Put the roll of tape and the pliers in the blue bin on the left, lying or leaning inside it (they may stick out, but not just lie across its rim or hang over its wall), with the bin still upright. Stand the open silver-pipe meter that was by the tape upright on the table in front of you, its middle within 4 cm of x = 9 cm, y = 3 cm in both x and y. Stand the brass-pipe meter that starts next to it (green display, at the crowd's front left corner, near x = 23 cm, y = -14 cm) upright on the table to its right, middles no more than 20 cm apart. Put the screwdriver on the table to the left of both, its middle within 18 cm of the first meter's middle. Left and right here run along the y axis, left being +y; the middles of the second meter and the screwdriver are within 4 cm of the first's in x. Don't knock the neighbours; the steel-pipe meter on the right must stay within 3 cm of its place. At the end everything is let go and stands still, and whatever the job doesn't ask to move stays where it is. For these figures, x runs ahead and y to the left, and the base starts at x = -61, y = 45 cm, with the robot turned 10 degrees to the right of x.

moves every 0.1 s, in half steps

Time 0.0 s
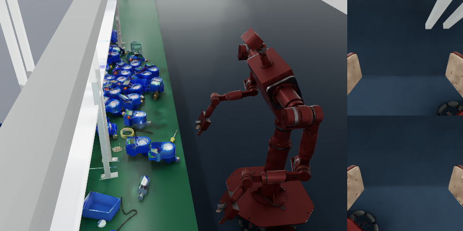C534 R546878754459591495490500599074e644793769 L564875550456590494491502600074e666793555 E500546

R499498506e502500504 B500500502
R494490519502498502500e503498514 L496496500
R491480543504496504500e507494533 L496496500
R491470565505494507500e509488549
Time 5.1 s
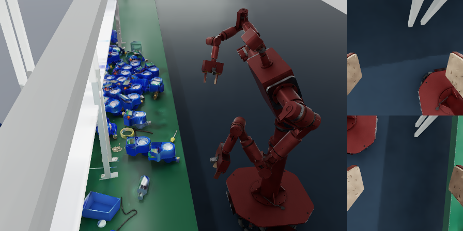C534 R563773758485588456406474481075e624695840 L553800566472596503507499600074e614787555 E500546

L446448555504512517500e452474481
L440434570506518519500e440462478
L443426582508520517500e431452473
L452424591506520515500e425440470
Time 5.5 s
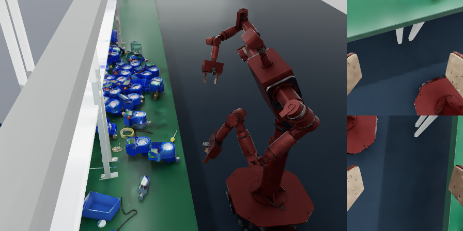C534 R563773758485588456406474481075e624695840 L541785582461591513520495598074e601778549 E500546

L466426595505522513500e423430468
L482434593503522508500e425420466
L499446582502518502500e427410468
L515460570498514496500e433404469
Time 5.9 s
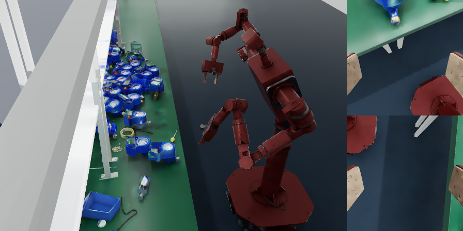C534 R563773758485588456406474481075e624695840 L539773602460589521533493594074e585761543 E500546

L527474553495510489500e441398472
L533488534492504485500e451396473
L537496516490498483500e461398474
L538502500490492481500e470402477
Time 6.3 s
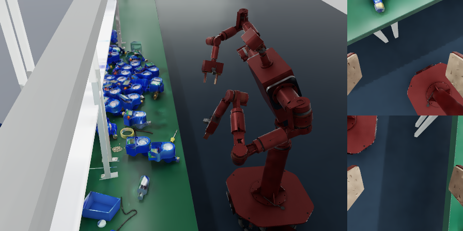C534 R563773758484588456406474481075e624695840 L547771609472595516534494594074e575739537 E500546

L536504488490486481500e478408478
L532504479490484483500e486418482
L529504477490482485500e491430487
L524502478491484487500e495442489
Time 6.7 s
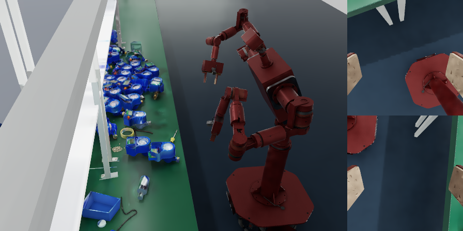C534 R563773758484588456406474481075e624695840 L554772605483598506521498598074e572723533 E500546

L518500482493488489500e499458492
L509500489497492494500e500476496
L502500496e500492496
hold
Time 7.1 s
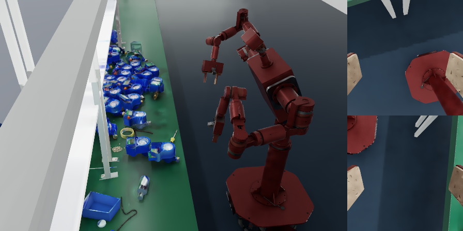C534 R563773758484588456406474481075e624695840 L556772603487599503516499599074e571717532 E500546

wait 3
B505499500
B509498499
B514497499
B517495499
B518495500
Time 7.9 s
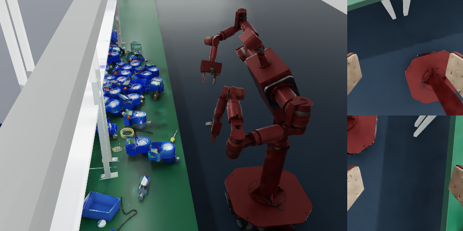C534 R560773759484588456406474481075e621695840 L553772603487599503516499599074e568717533 E500546

B519494500
B519494500
B519494499
B518494499
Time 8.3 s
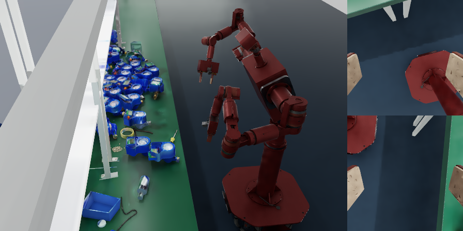C534 R555773759484588456406474481075e616695841 L547772604487599503516499599074e563717533 E500546

B518495500
B518495500
B518495499
B518495499
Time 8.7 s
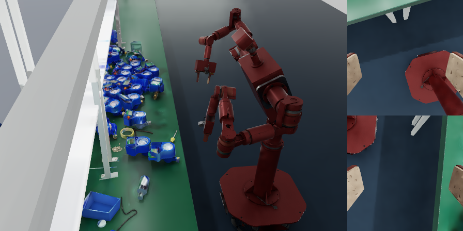C534 R550773760484588456406474481075e611695841 L543772605487599503516499599074e558717534 E500546

B518494499
B518494500
B519494500
B519494500
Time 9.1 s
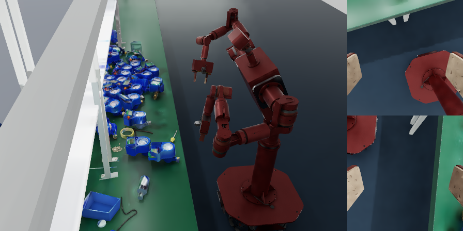C534 R545773761484588456406474481075e606695842 L538772605487599503516499599074e554717535 E500546

B519495499
B519495499
B518495500
B518494500
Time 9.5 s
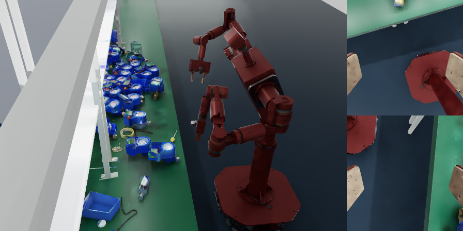C534 R540773761484588456406474481075e601695843 L533772606487599503516499599074e548717536 E500546

B518494499
B518494499
B518494499
B518495499
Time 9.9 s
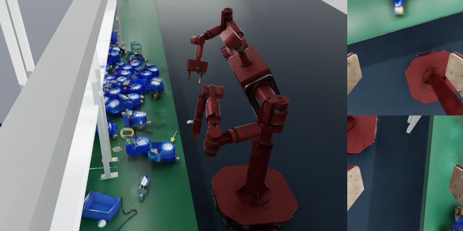C534 R535773762484588456405474481075e597695844 L528772607487599503516499599074e543717536 E500546

B518495499
B519495499
B519494500
B519494500
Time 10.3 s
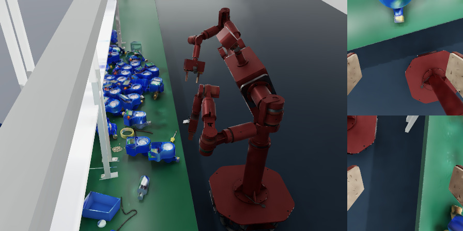C534 R530773763484588456405474481075e592695844 L523772608487599503516499599074e538717537 E500546

B518494500
B518495499
B518495499
B518495499
